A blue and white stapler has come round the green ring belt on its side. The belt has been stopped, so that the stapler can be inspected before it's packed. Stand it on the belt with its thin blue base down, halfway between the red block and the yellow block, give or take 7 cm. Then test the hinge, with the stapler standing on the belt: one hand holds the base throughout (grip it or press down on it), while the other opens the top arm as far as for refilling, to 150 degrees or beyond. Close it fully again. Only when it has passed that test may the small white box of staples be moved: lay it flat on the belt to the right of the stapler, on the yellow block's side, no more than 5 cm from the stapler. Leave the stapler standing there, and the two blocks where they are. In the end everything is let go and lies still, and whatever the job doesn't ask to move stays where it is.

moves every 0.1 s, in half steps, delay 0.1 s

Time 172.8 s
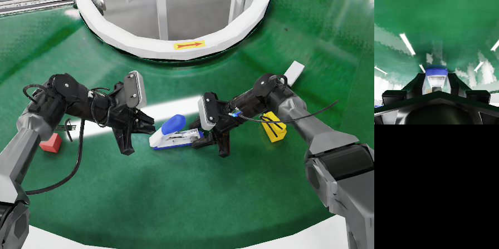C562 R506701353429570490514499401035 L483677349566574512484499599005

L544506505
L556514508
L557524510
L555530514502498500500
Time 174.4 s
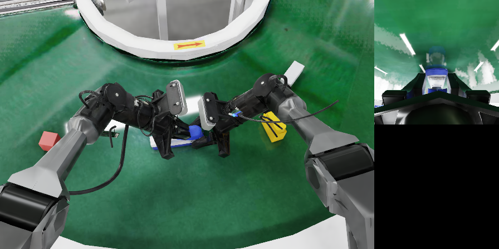C562 R506701353429570490514499401035 L502689351566575510484500599005

L512514507
L512520505
L512518503
L510518503
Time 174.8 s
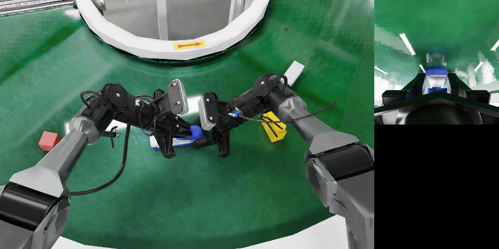C562 R506701353429570490514499401035 L503689352566574512483499599005

L508520501
L508518501
L508520501
L508518501
L508518501
L508520501
L506520500
L506518500
L506518500
L506518500
L506520500
L506520500
L506518500
L504518498
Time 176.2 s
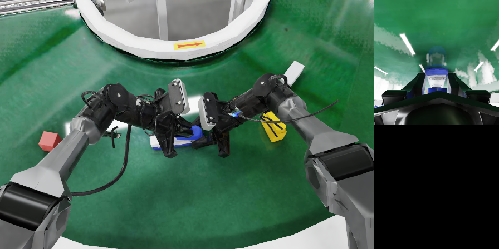C562 R506701353429570490514499401035 L503689352567574512483498599005

L504518498
L504518498
L504518498
L506522498
L506524498
L506526498
L504528496
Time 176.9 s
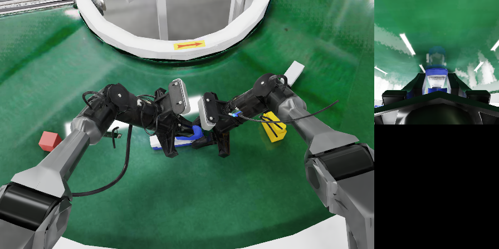C562 R506701353429570490514499401035 L504689353567573513483498599005

L504528496
L504526496
L502524496
L502524496
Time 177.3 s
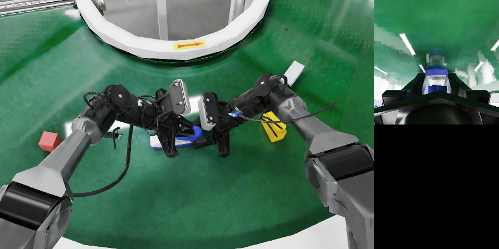C562 R506701353429570490514499401035 L504690353567573513483498599005

L502522496
L502522496
L502522496
L502522494
L502522496
L500520496
L500518496
L500518496
